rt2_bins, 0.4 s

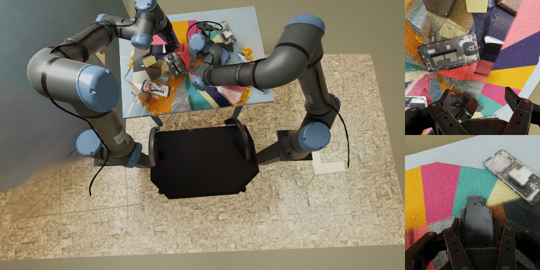R 586 -29 28, 55 -13 -83, -26 -97 -2, 61. L 542 133 136, 16 -21 -96, 94 33 8, 87. Camera -178 -7 1118, 22 0 -98, -3 -100 -1

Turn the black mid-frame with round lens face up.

0 127 128 121 126 128 127 109 119 141 125 155 149 146 0
